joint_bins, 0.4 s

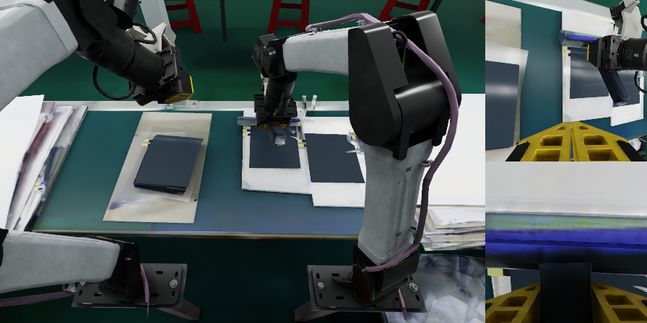R joints 24 118 88 -50 1 20, 394 -63 50, 18 6 -98, 6 -100 -5, 29. L joints -10 75 76 -60 20 -22, 297 118 239, 40 -43 -81, 1 -88 47, 0. Camera -84 -1 553, 58 2 -82, 2 -100 -1

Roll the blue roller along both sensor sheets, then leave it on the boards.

128 119 145 102 127 129 0 128 128 128 128 128 128 0
